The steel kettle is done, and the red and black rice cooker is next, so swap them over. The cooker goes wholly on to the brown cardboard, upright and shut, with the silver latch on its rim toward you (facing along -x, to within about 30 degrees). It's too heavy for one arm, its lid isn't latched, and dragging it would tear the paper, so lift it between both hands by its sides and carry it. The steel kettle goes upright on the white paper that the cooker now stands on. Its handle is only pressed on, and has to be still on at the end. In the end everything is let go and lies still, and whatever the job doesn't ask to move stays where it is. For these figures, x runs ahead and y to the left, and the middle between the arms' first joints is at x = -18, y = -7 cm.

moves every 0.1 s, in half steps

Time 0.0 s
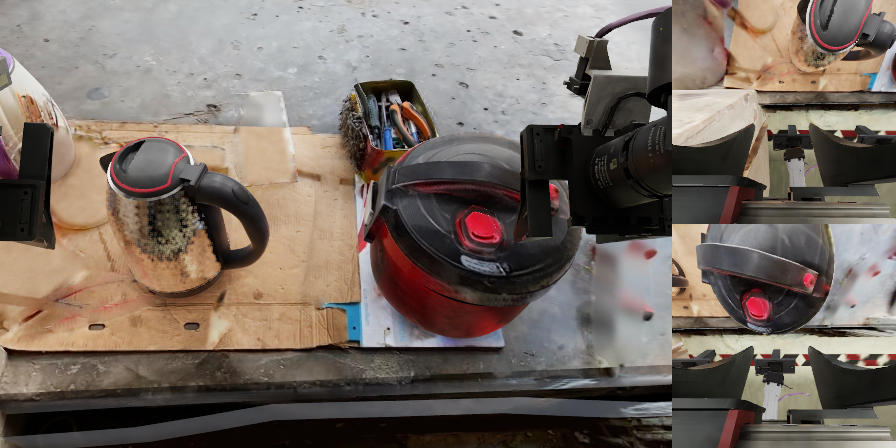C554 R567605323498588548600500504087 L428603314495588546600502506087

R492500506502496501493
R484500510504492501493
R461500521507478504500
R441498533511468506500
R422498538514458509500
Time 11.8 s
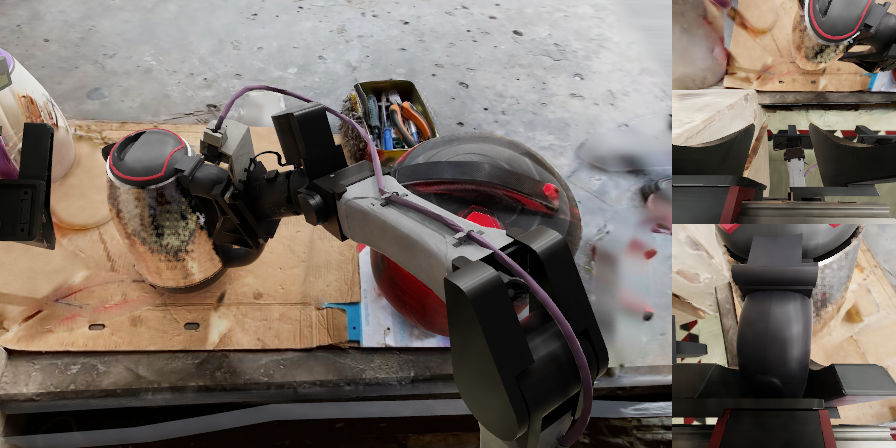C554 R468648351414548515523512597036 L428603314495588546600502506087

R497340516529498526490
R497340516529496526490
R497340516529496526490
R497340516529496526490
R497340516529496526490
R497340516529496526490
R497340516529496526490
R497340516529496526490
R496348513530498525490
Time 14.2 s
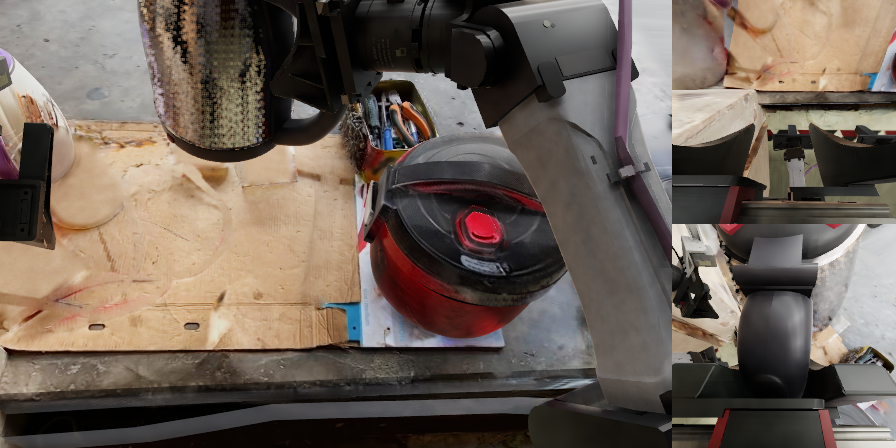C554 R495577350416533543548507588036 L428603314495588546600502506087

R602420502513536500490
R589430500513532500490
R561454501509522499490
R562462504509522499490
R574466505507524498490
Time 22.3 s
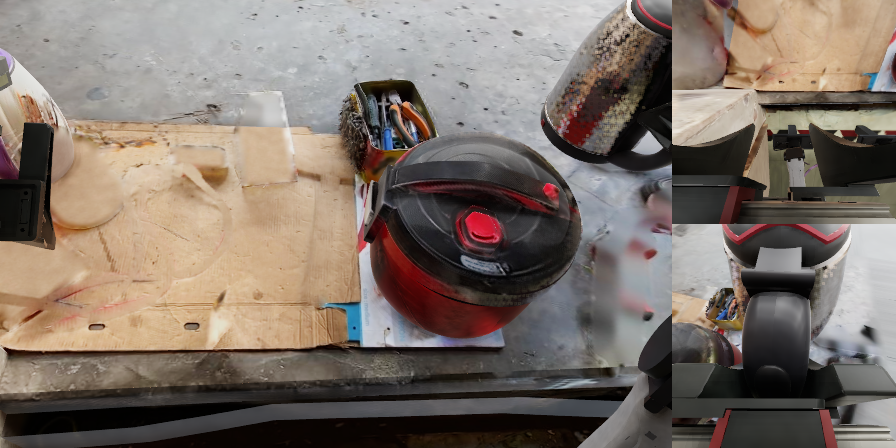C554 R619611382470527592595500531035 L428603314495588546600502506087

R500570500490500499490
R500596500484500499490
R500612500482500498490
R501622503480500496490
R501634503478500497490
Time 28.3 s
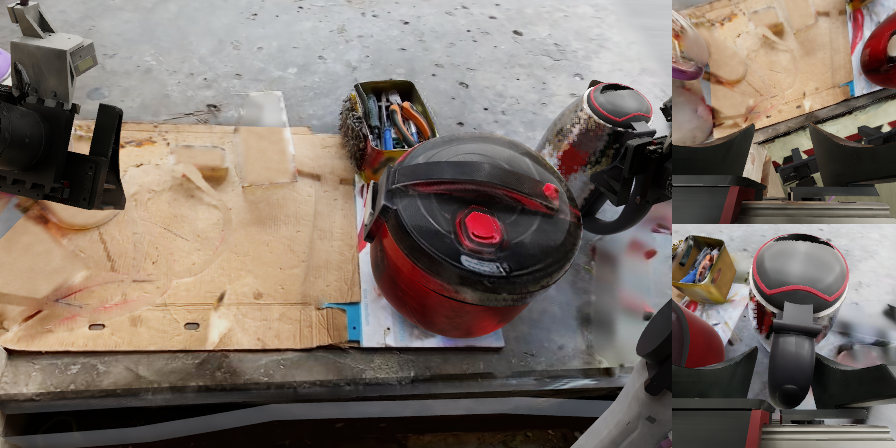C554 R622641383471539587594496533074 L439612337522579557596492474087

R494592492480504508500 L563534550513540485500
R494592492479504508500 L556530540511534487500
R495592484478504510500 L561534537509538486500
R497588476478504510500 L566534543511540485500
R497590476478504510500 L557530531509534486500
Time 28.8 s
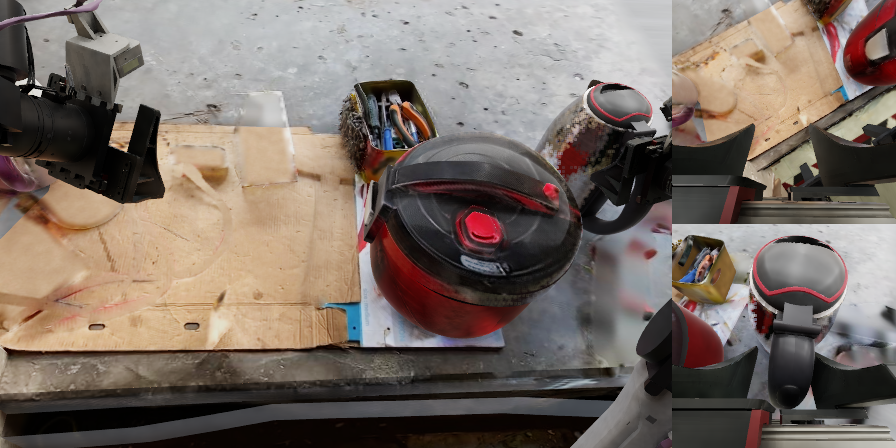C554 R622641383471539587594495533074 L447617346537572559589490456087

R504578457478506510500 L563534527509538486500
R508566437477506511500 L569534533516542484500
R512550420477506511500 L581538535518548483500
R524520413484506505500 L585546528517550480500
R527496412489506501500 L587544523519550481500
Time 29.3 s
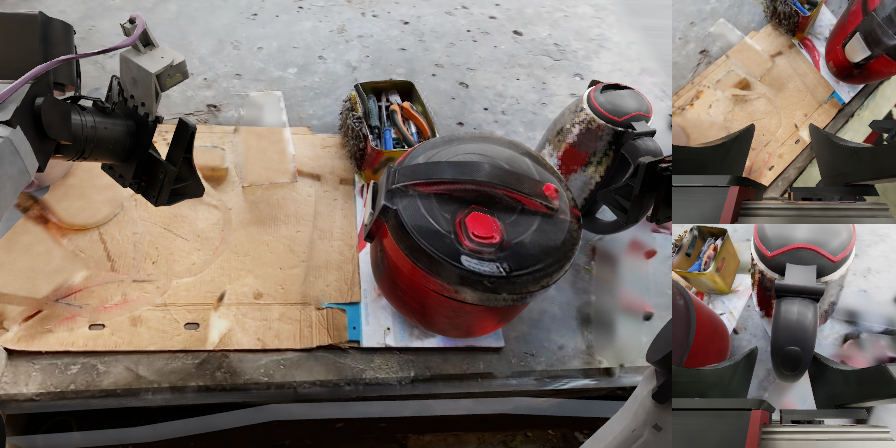C554 R623643375469542585594501534074 L458623354556562556575490435087

R523492413489504501500 L587540516520552479500
R516508413489504503500 L588540508520552479500
R516524415491504503500 L587540504520550479500
R502554412496506507476 L589542498520550479500
R490578410501506511476 L590542496518550477500
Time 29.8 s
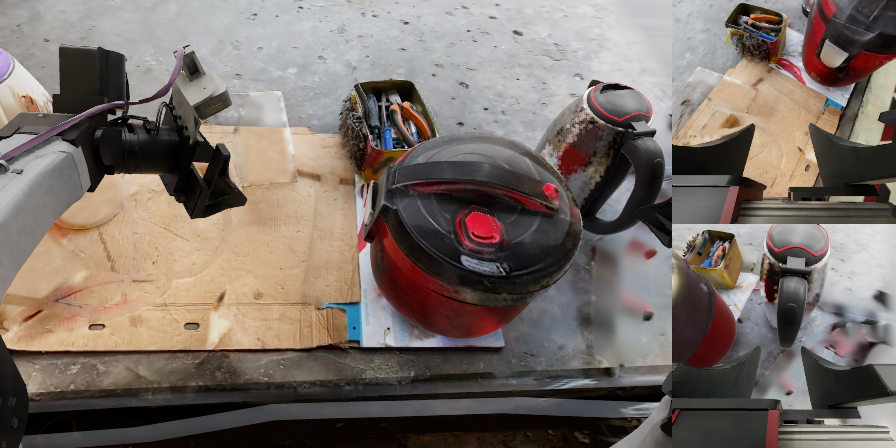C554 R628636360471538588594497533058 L474632360578544544551496414087

R471596415501506515486 L585546497514546475500
R459602419500504519500 L583552496509542473500
R456594429498504520500 L572546492504536476500
R453588438498504520500 L571552488499536477500
R451584446498506518500 L573554488500536475500
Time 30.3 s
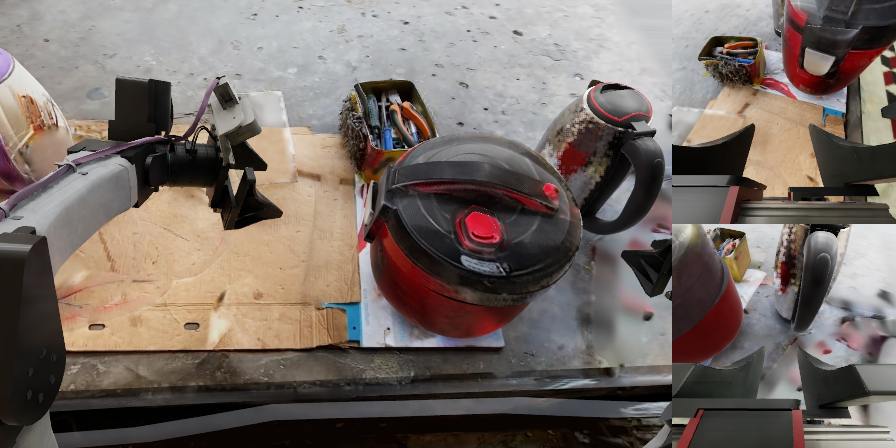C554 R622646349470527591594493533051 L487640363591529529530500405087

R451582450495506522500 L570554487497534476500
R449584462492508525500 L568562474493534477500
R454584474494508523500 L567564469493536477500
R454582481491510527500 L562560466490534478500
R449588487488510530500 L562564459490536480500
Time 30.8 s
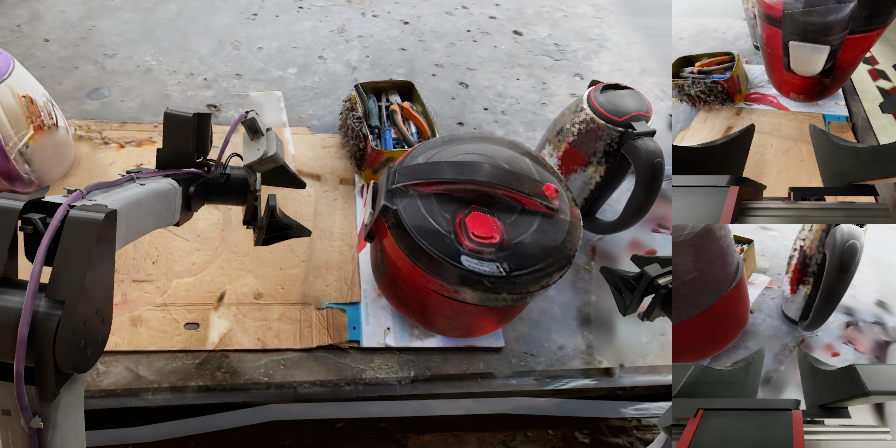C554 R617651346469518594594487533051 L499651363598518513513502401087

R444598496487508534500 L562562457490536480500
R446604499484508537500 L554554459491532482500
R444618496481508540500 L554548463490526486500
R448616498481510538500 L552538471491522489500
R450612498482510536500 L548538470486518491500
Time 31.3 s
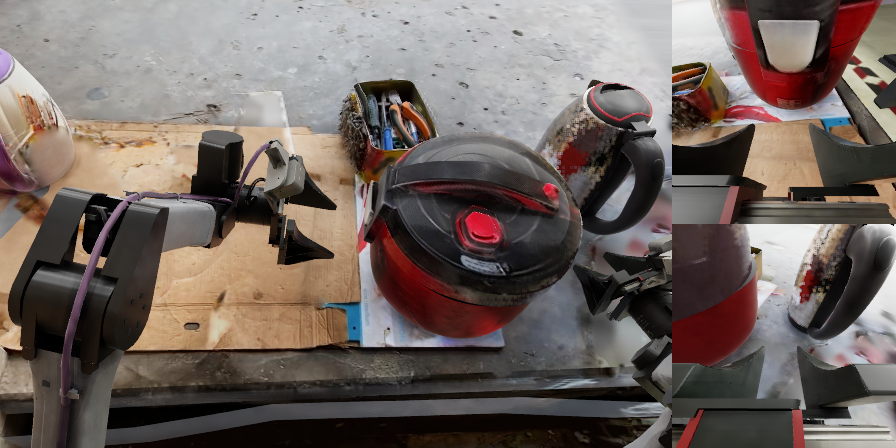C554 R609656350466508594592485535051 L510661360600507497496505400087

R455608496479512537500 L540538473483516494500
R464600494478514535500 L530530478482512496500
R471594492479516533500 L524524485486508498500
R475588492479516531500 L520516490490506499500
R480586491478516529500 L520514490490506499500
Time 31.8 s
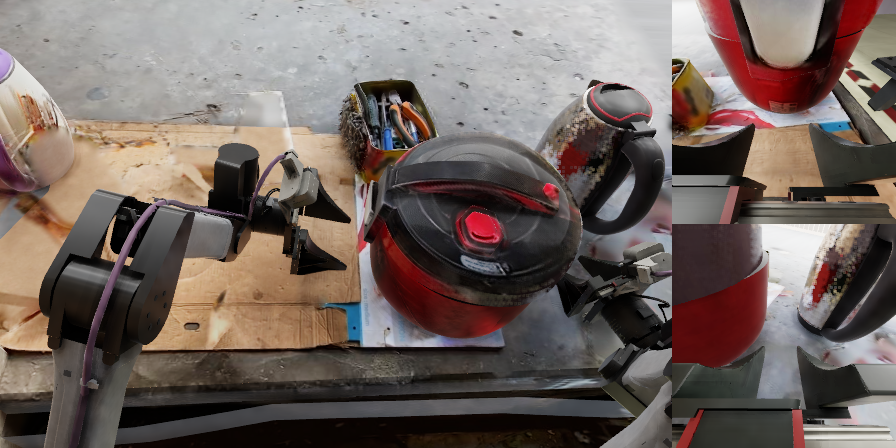C554 R604662352464504593592488537051 L515665358600505492492500400087

R483580488478516529500 L517512493494506500500
R484576491479516525500 L515510494494506500500
R482576490479516525500 L513508498
R482578492481516525500 L513506500
R485574489479516525500 L511506499
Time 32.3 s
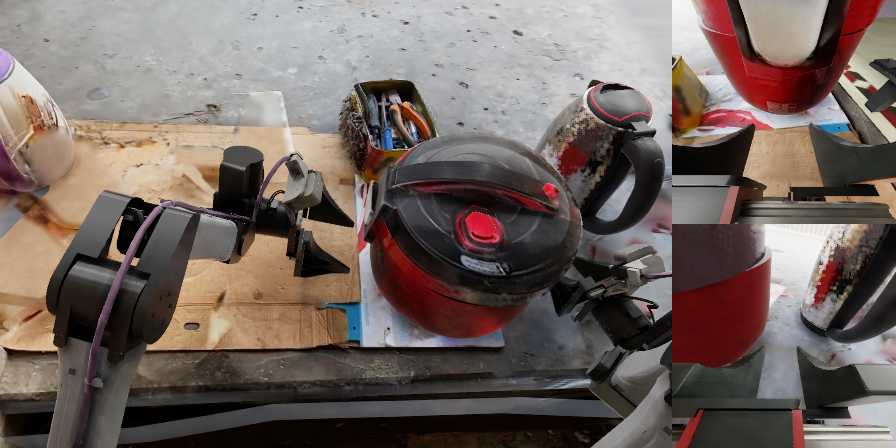C554 R602664353463502593592489537051 L517666357599505491491497400087

R488572485477516526500 L511504499
R490566484478516522500 L508502501
R492564485478516522500 L509504499
R492564485478516522500 L509504499
R492564485479516520500 L509504499
R492564485479516520500 L509504499
R492564485479516520500 L509504499
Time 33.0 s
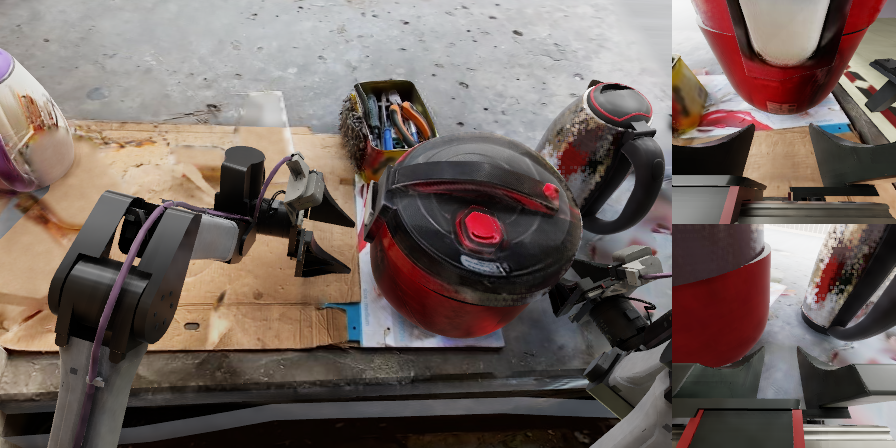C554 R602665353464502593593491536051 L517667357599505491491497400087

R490564484480516521500 L507502498
R490564484479516520500
R495552490484514518500
R500540494487512513500
R501538492487512513500
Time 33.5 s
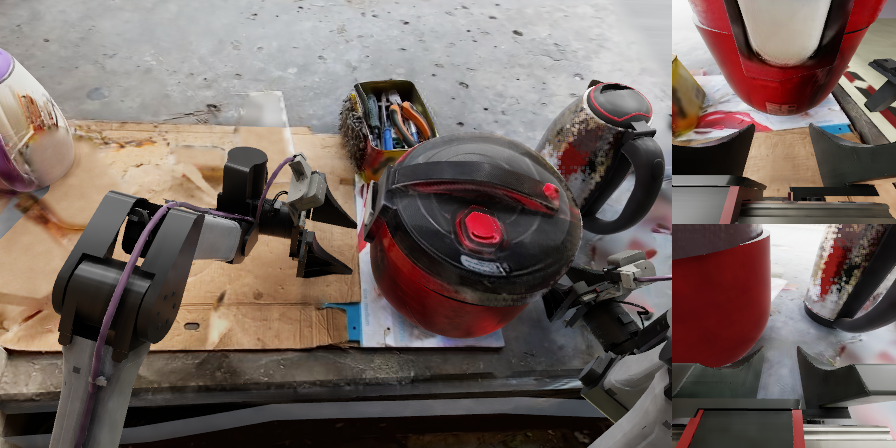C554 R601669352465504594594495535051 L518667357599505490490497401087

R501538492487512513500
R501538492487512513500
R501538492487512513500
R501538492487512513500
R501538492487512513500
R500532494489510509500
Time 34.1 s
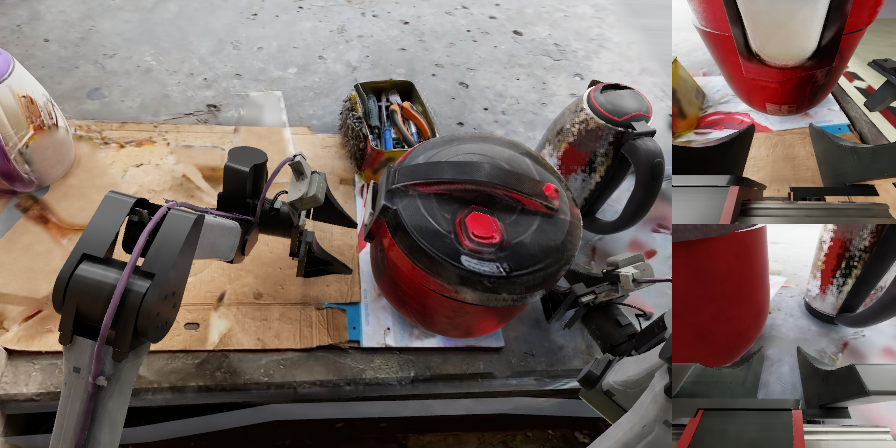C554 R601670352467505594594498534051 L518667357599504489489497401087

R499526496491508508500
R499524496491508508500
R499524496491508508500
R499524496491508508500
R497524495491506508500
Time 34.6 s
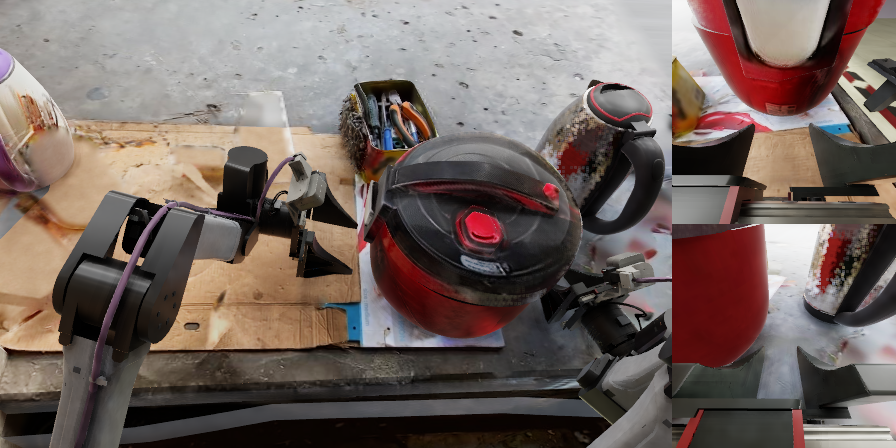C554 R601671352467505594594498533051 L518667357599504489489497401087

R497524495491506508500
R497522495492506506500
R497522495494506506500
R497522495494506506500
R497522495494506506500
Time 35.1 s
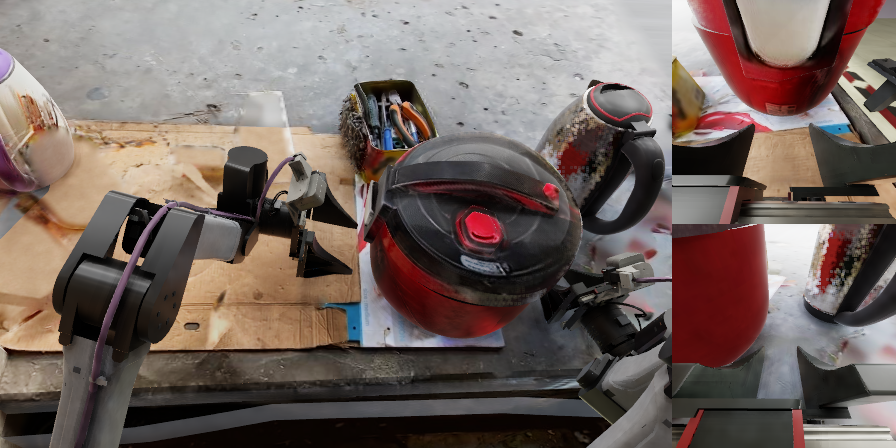C554 R601671352467505594594498533051 L518667357599504489489497401087

R497524495491506508500
R497524495491506508500
R499524497492504506500 L502496501498500499473
R498524499494502506500 L504492499498498499473
R496524507494498506500 L510482495492498499485
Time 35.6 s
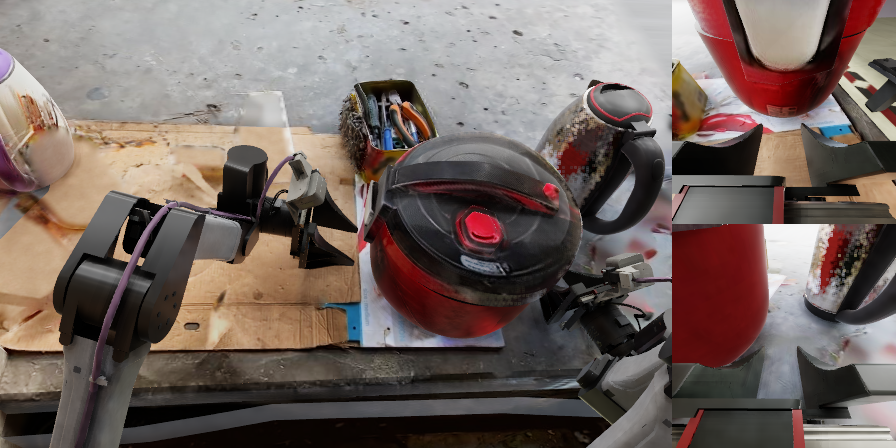C554 R601672352467506594594500533051 L518665357599504489489499401061

R495524515496492505500 L516474489484496499500
R492520523499486504500 L520468485479494501500
R492522525498482506500 L520468484470492503500
R488524523496480507500 L517468487474492502500
R486522523496478507500 L516462490481492500500
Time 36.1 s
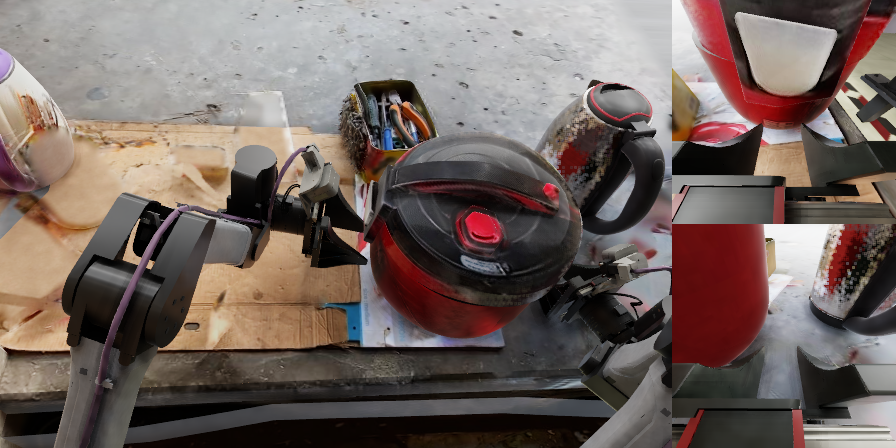C554 R600673356459505591591500541051 L523662356599502489489491401061

R487520521498480506500 L513466494487492502500
R487520521501480504500 L512468496491492501500
R484522516498484506500 L509462497497494501500
R481520513496488505500 L510454495
R482516509496492505500 L510446495
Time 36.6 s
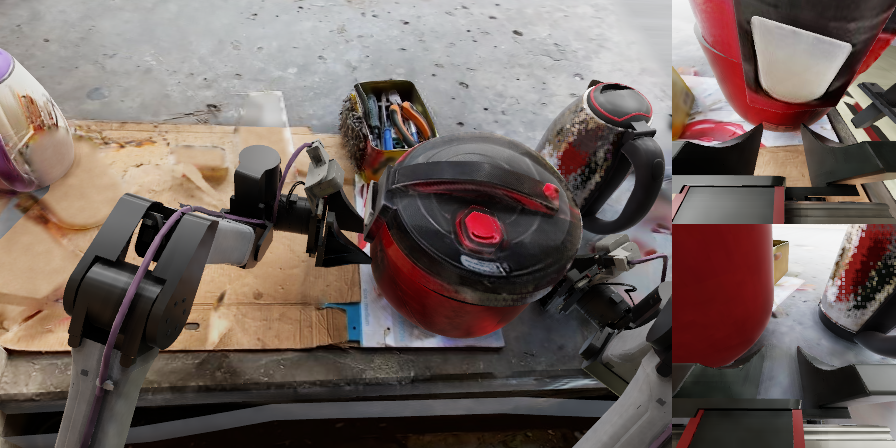C554 R597674361447503585585500553051 L524662355600503491492482402061

R484516505496496505500 L510440495505498497500
R487518502494500504500 L508434494507498498500
R489516503494502504500 L508430494509498499500
R491516501494502504500 L508428494509500497500
R494516500494504504500 L510428495512500496500
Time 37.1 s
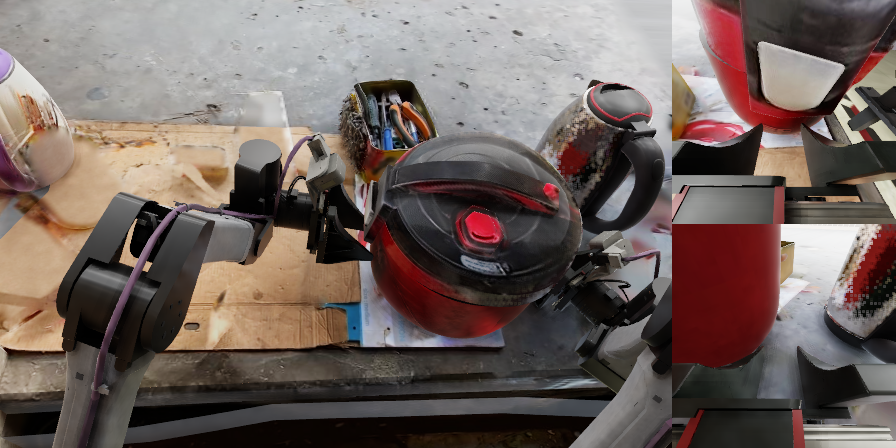C554 R595674362444502583583500556051 L524659355600503492493480402061

R494516498494504504500 L508432494512500496500
R494516498494504504500 L508432494512500496500
R496516499494504504500 L508430494512500496500
R496516499494504504500 L510432495512500496500
R496516499494504504500 L510434495511500497500
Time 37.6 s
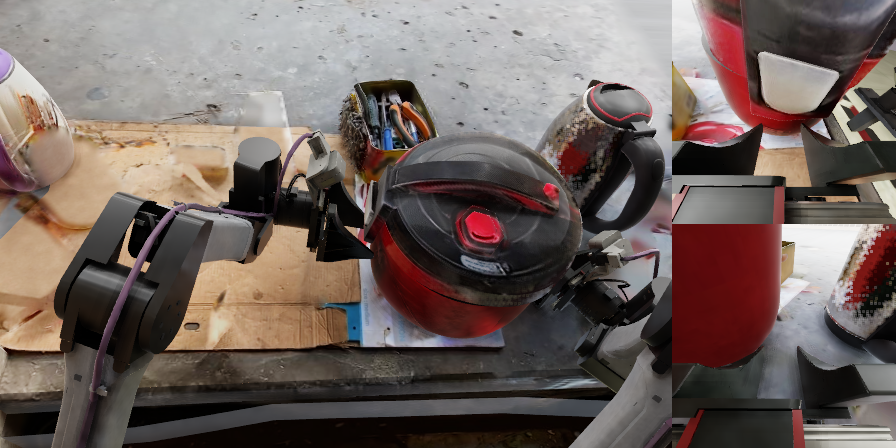C554 R595674362444502583583500556051 L524658355600503492493480402061

R496516499494504504500 L510438495511500497500
R496516499494504504500 L510438495514500496500
R499516497494504504500 L510440495514500496500
R499516497494504504500 L510442495514500496500
R499512497495504503500 L510442495514500496500
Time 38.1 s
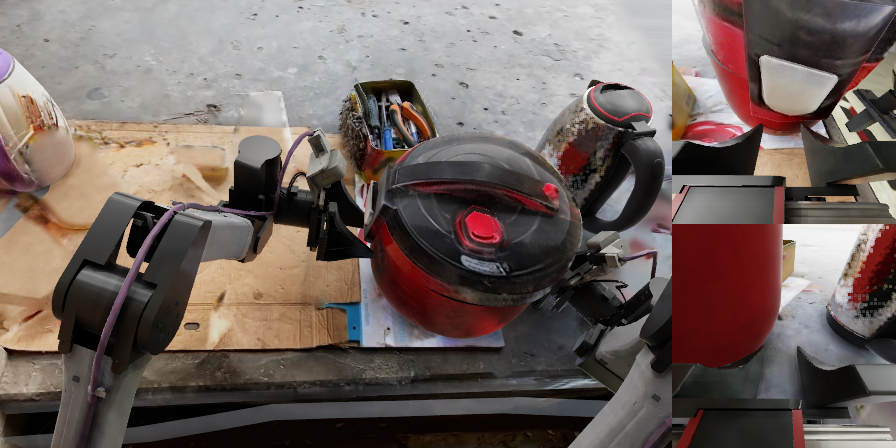C554 R594675362444503583583501556051 L524657355600503493493478403061

R501510498 L510442495514500496500
R501508498 L510442495514500496500
R501506498 L510442495514500496500
R501506498 L508446494514500496500
R501506498 L508460494511500497500
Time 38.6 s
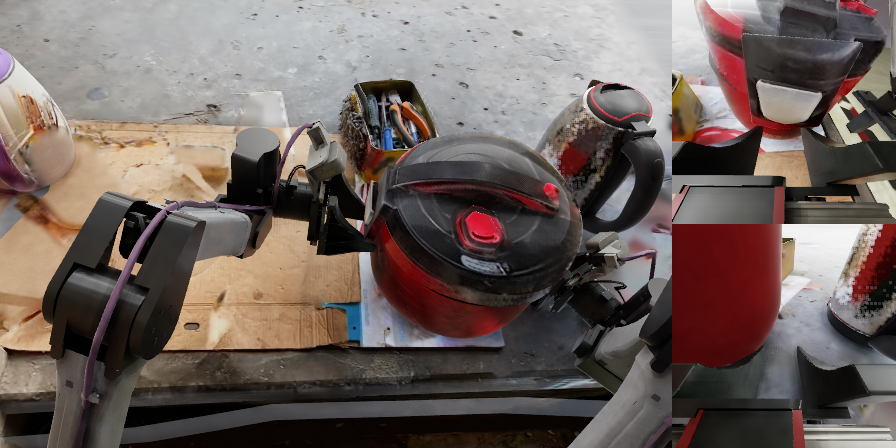C554 R594676361445503583583502555051 L524652355600502493493483402061

R500506500 L508478494507500498500
R500504500 L508492494
R502504501 L508496494
R501504498 L508496494
L508496494
L508496494
L508496494
L508496494
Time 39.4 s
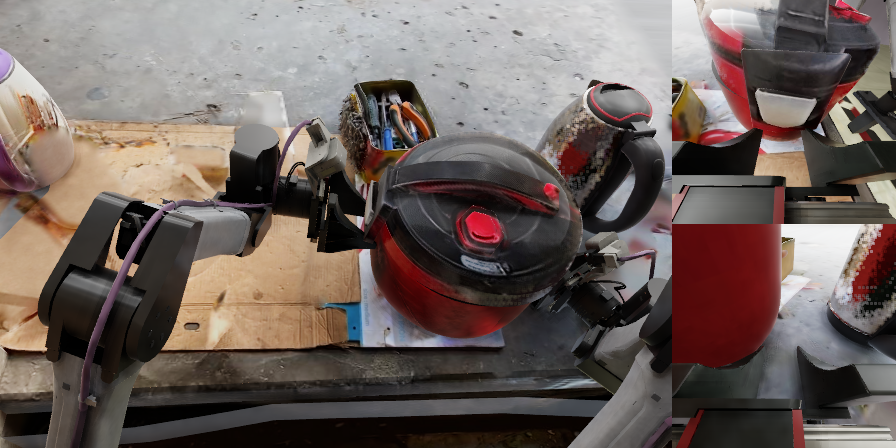C554 R594676361445503583583502555051 L524651355600502493493484401061

L508496494
L508496494
L508496494
R500502500 L508496494
R498502499 L508496494
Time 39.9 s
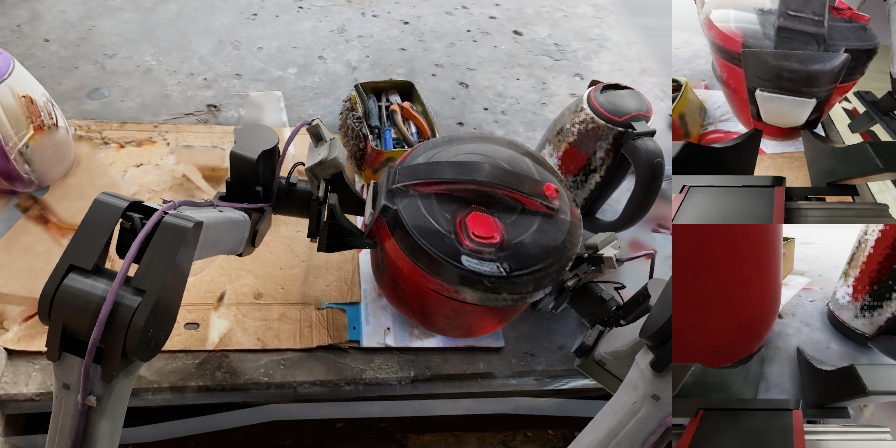C554 R594676361445503583583501555051 L524651355600502493493485401061

R494502500 L508496494
R489502501 L508496494
R485502501 L508494494
R480500502 L508492494
R479496501 L508488494
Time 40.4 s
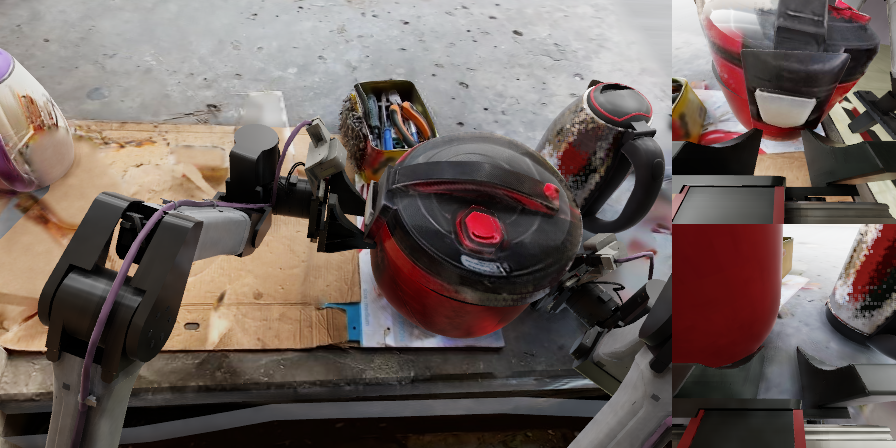C554 R594676361447504585585500553050 L524651355600502493493485401061

R477492501 L508482494
R477486501499496504500 L508478494
R478480503499494504500 L508472494
R476478503498494506500 L508472496
R476474503499492504500 L508472496
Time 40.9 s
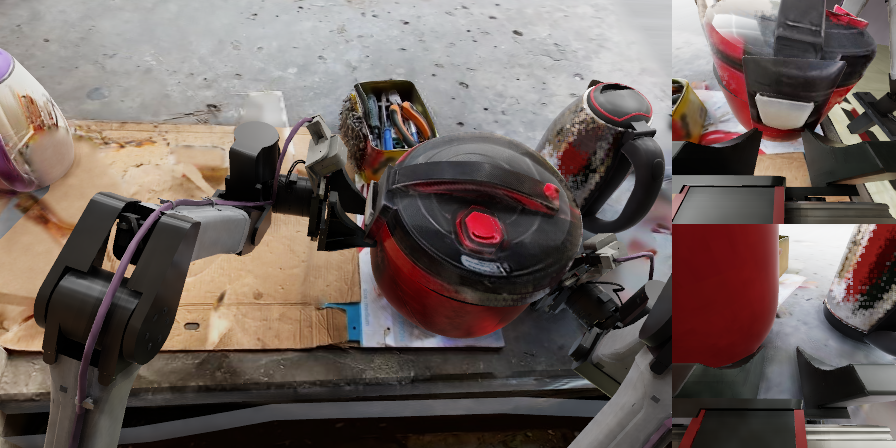C554 R595676361450505586586501550050 L524649355600502493494484401061

R476474503501492504500 L508476496
R476474503501490503500 L508478496
R476476503503490503500 L508480496
R476474503503488503500 L508480496
R476476503503488503500 L508480496
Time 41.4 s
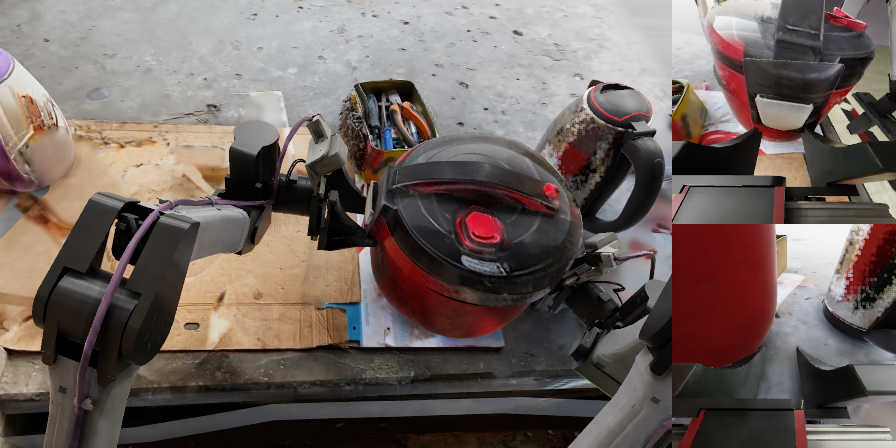C554 R595676361450505587587503549050 L524649355600502493494484401061

R474476502504488501500 L508480496
R474476502504488501500 L508480496
R474476502504488501500 L508480496
R476476503504488501500 L508480496
R476476503504488501500 L508480496
R476476503504488501500 L508480496
R476476503504488501500 L508480496
R476476503504488501500 L508480496
R476476503504488501500 L508480496
R478478503504488501500 L508480496
R478478503504488501500 L508480496
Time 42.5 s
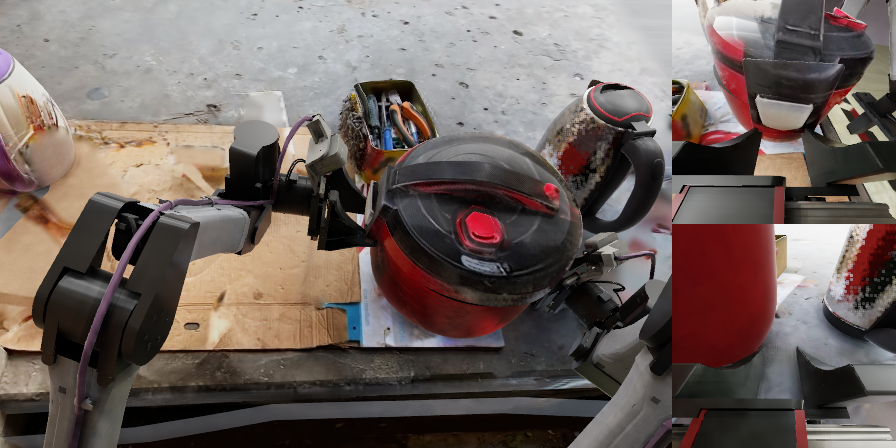C554 R595676361451505587587503549049 L524649355600502493494484401061

R476478503504488501500 L508480496
R476478503504488501500 L508480496
R476478503504488499500 L508480496
R478478503504488499500 L508480496
R478478503504488499500 L508482496
R476478503504488499500 L508480496
R479478501504488499500 L508480496
R479478501504488499500 L508482496
R478478503504488499500 L508482496
R476478503504488499500 L508480496
R478478503504488499500 L508480496
R476478503504488499500 L508482496
R476478503504488499500 L508482496
R478478503504488499500 L508480496
R478478503504488499500 L508480496
R478478503504488499500 L508482496
R476478503504488499500 L508482496
R479478501504488499500 L508480496
R477478501504488499500 L508478496
R477478501504488499500 L508474496
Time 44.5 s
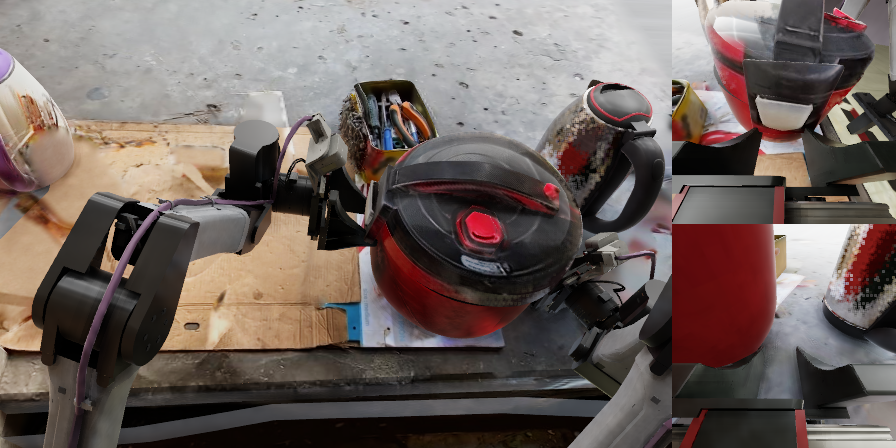C554 R595676361451505587587504549049 L524649355600502493494484401061

R476478503504488499500 L508470496
R476478503504488499500 L507468498
R478478503504488499500 L507470498
R479478501504488499500 L507474498
R477478501504488499500 L506476500
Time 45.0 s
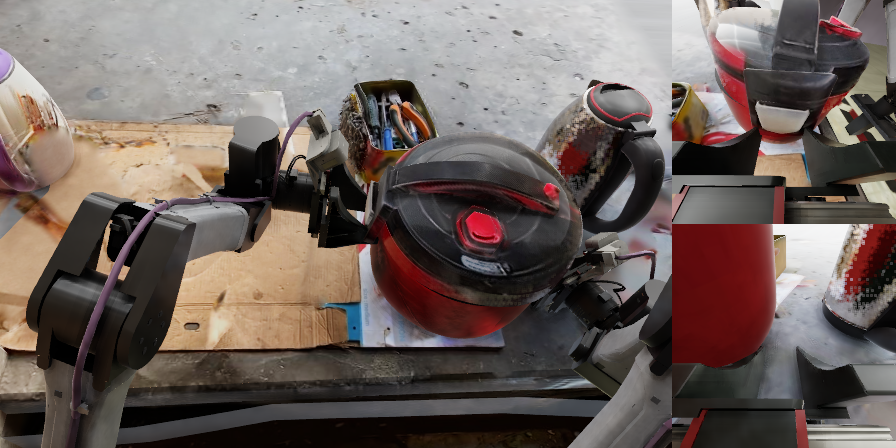C554 R595676361451505587587504549049 L524647355600503493494484401061

R476478503504488499500 L506478500
R477478501504488499500 L506480500
R477478501504488499500 L506480500
R477478501504488499500 L506482500
R477478501504488499500 L506482500
R477478501504488499500 L506482500
R479478501504488499500 L506482500
R479480501504488499500 L506482500
R479478501504488499500 L506482500
R477478501504488499500 L506482500
R479478501504488499500 L506482500
R479480501504488499500 L506482500
R476478503504486499500 L506482500
R480480502504486499500 L504482501
R485480501505486497500 L499484502
R494482500505486497500 L491486501
R503484499505486497500 L482490503
R509486497505486497476 L473494504
